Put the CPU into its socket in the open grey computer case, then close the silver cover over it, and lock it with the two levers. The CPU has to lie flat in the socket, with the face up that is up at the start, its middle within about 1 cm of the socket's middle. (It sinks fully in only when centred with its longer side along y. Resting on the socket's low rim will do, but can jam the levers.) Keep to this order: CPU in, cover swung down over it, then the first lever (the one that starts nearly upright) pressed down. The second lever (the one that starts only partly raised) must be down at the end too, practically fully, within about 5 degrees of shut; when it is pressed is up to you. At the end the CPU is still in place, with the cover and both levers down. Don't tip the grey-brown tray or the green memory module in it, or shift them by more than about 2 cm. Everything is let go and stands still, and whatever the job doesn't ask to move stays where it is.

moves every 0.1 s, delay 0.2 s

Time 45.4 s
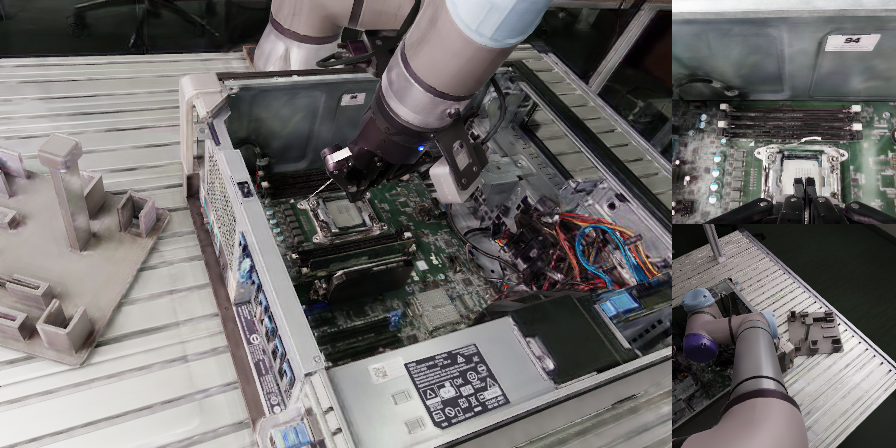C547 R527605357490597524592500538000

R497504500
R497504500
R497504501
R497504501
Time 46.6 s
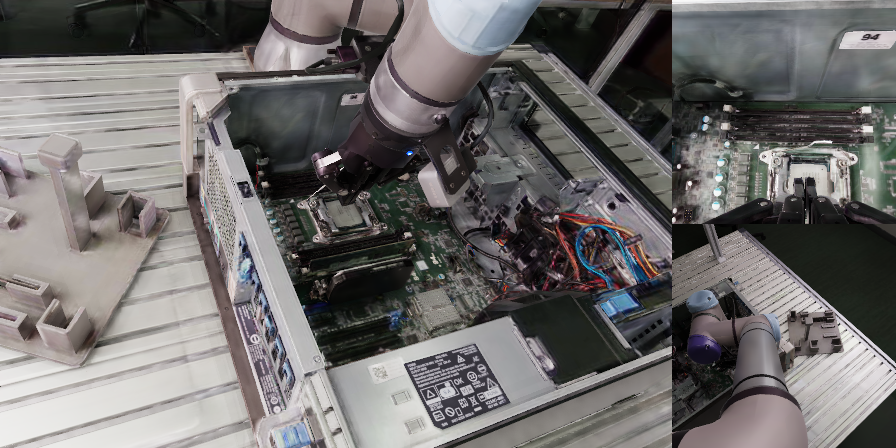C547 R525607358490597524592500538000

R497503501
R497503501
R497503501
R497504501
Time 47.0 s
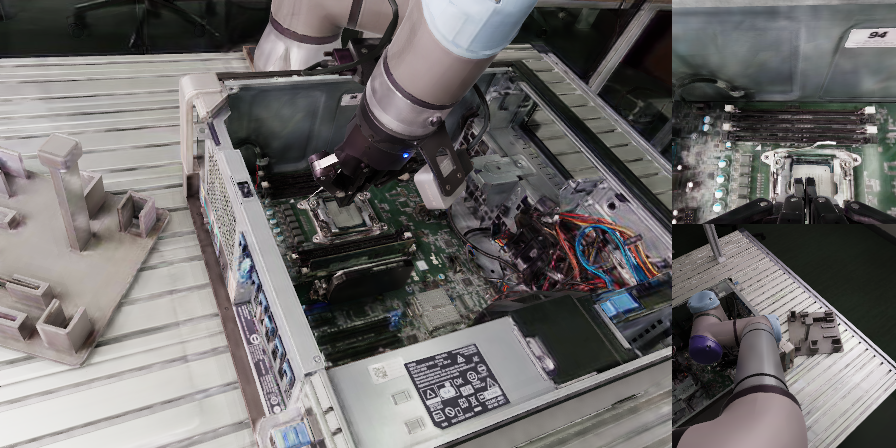C547 R525608358490597524592500538000

R497504501
R497504500
R497503500
R497503500
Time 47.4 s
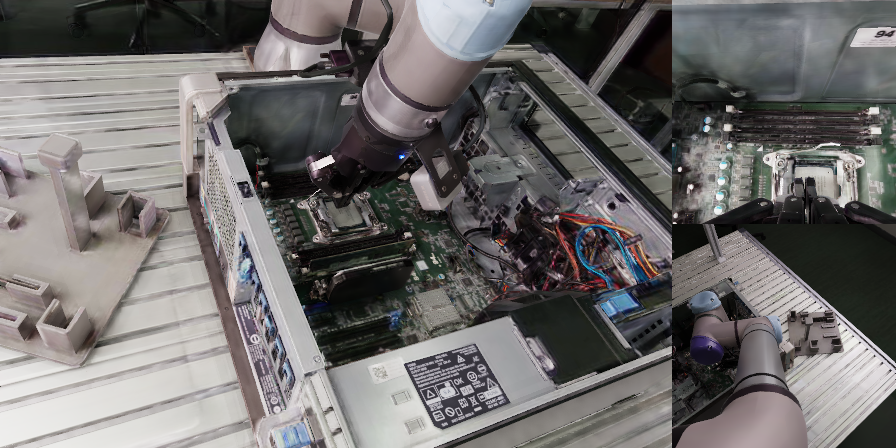C547 R524608358490597524592500538000

R497503501
R497503501
R497504501
R497504501
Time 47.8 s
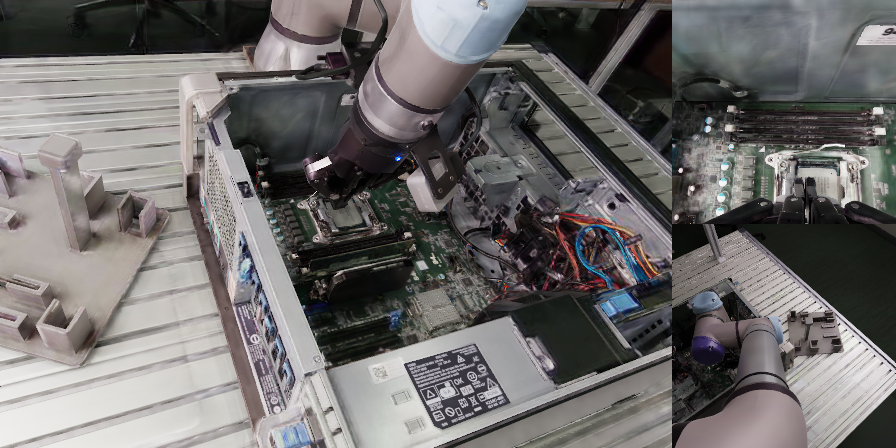C547 R523609358490597524592500538000

R497504501
R498503500
R499503500
R499503500
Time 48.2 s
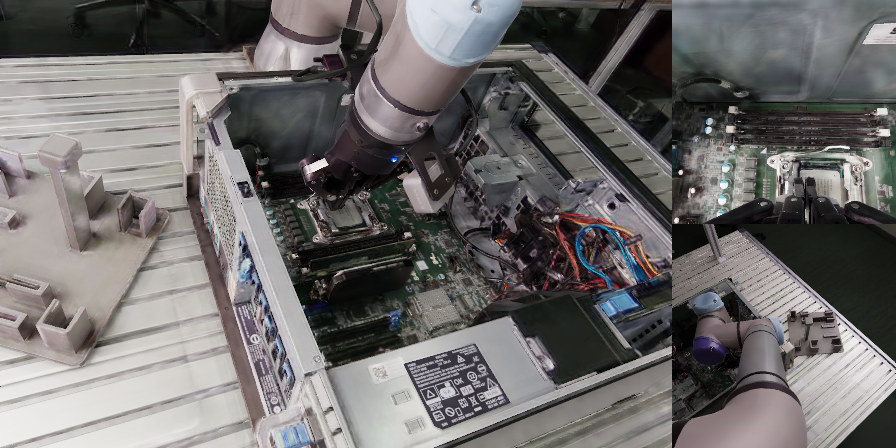C547 R523610358490597524592500538000

R500504500
R500504501
R500504501
R500504501
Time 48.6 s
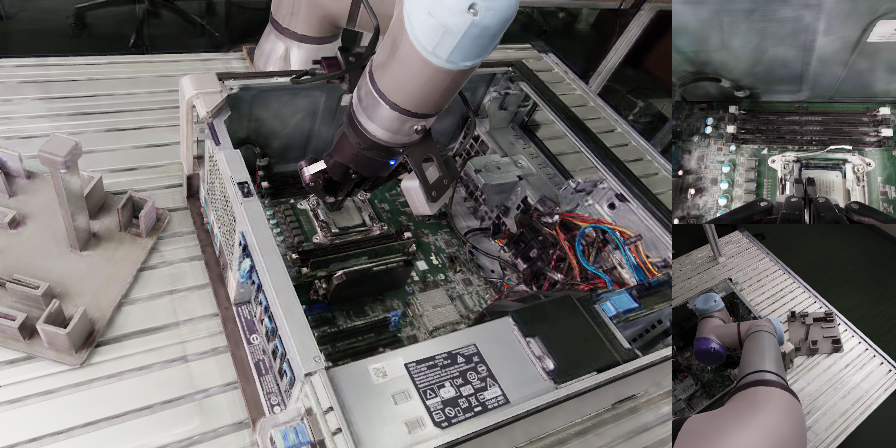C547 R522611358490597524592500538000

R500503501
R500503500
R500502500
R500502500
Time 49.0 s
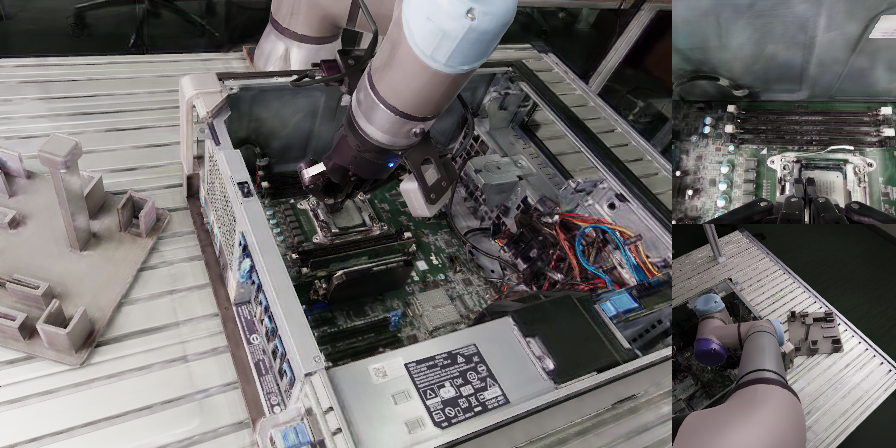C547 R522611358490597524592500538000

R500502500
R500502501
R500502501
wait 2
R500501500
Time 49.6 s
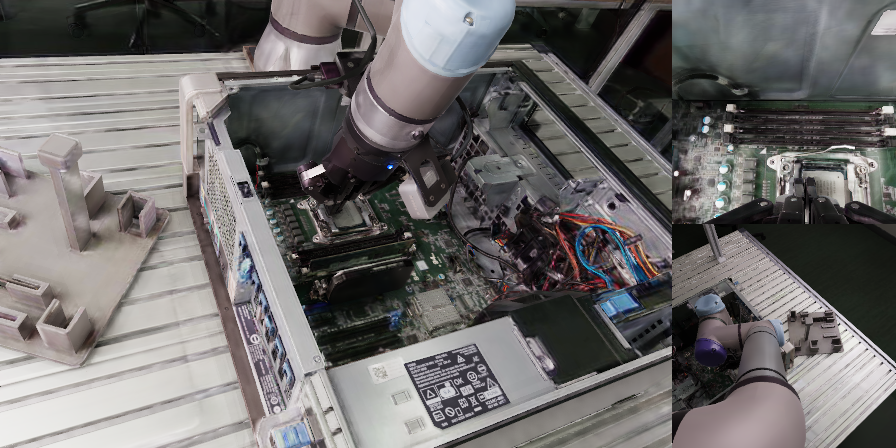C547 R522612358490597524592500538000

hold
hold
R500501500
hold
hold
R500501500
hold
hold
R500501500
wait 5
R500501500
hold
hold
hold
R500501500
hold
R500501500
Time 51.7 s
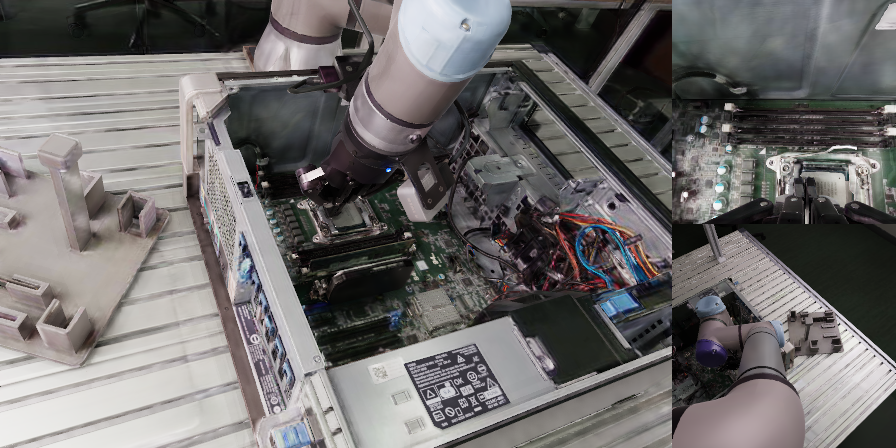C547 R522613358490597524592500538000

R500500500
hold
R500499500
R500498501
R500497501
R500496501
R500496501
R500497500
R500497499
R500498499
R500498499
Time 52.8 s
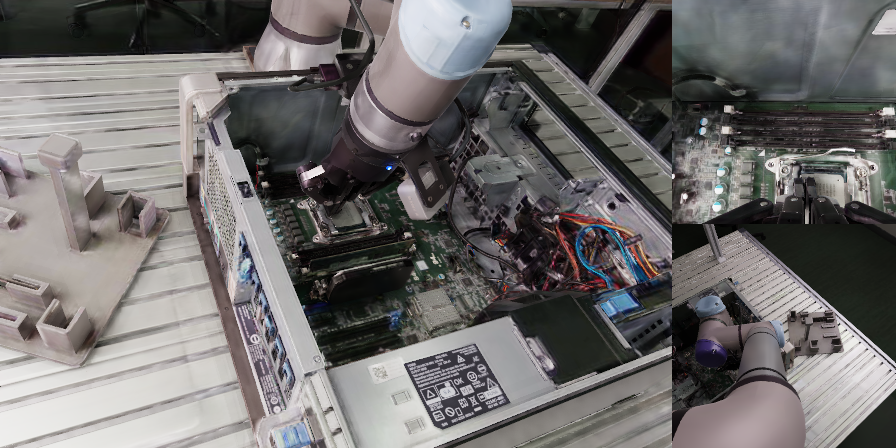C547 R522613358490597524592500538000

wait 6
R500487503
R501474505
R499470513
R498470520
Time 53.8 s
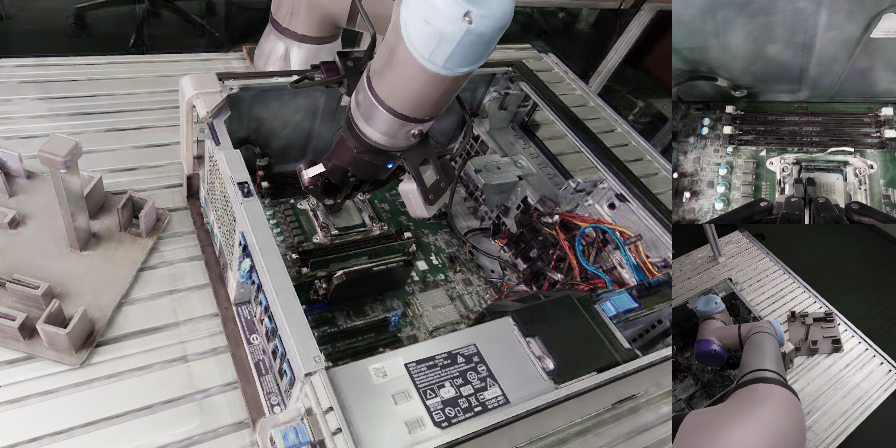C547 R522611358490597524592500538000

R498478520
R498486517
R498494514
R499498510
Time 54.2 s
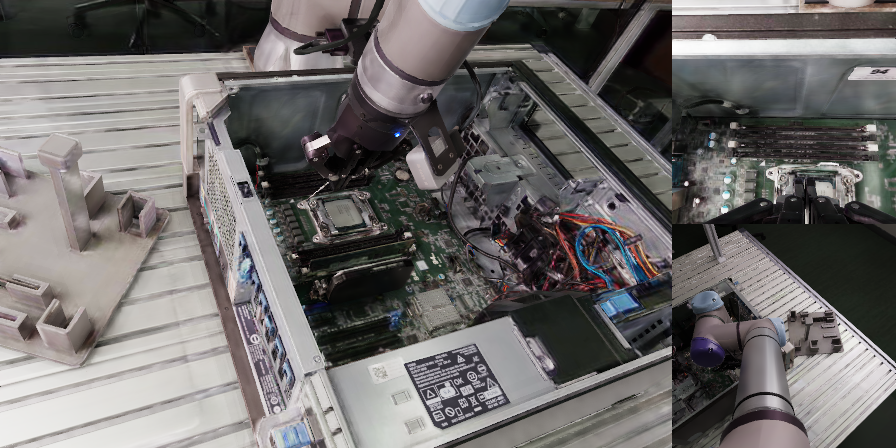C547 R522604362490597523592500538000

R499500508
R499501507
R499501506
R499501505
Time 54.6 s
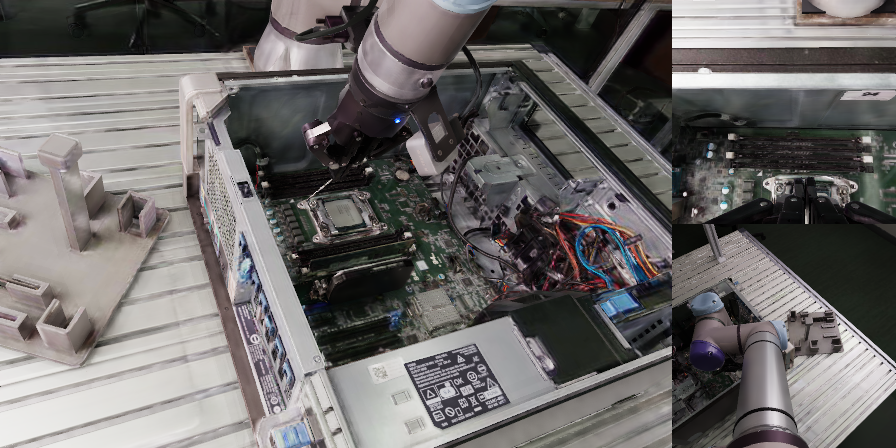C547 R522603365490597523592500538000

R499501505
R499501505
R500501505
R500501505
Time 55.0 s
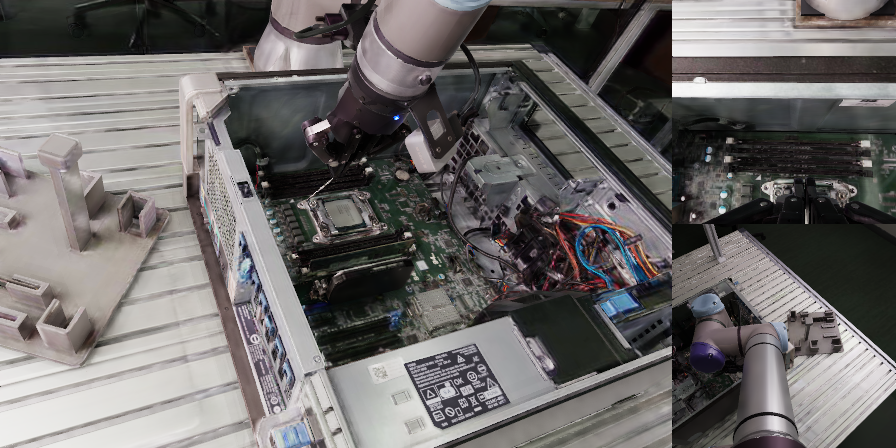C547 R522603366490597523592500538000

R500501505
R499501506
R499501505
R499501504
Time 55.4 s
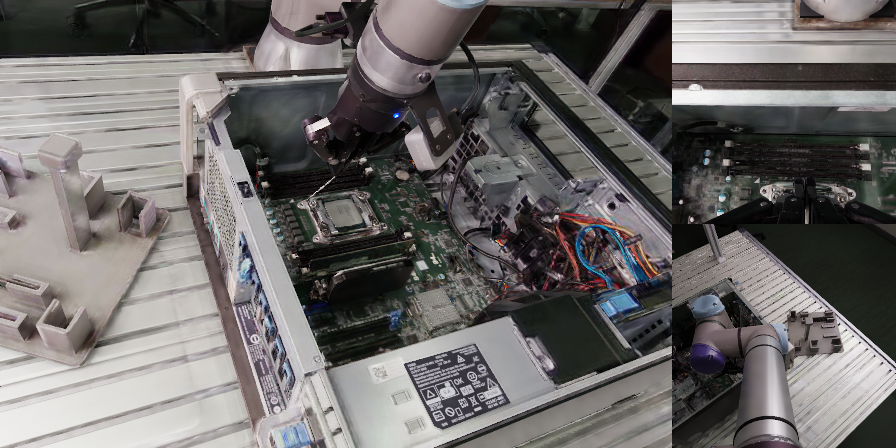C547 R522603366490597523592500538000

R500501503
hold
hold
hold
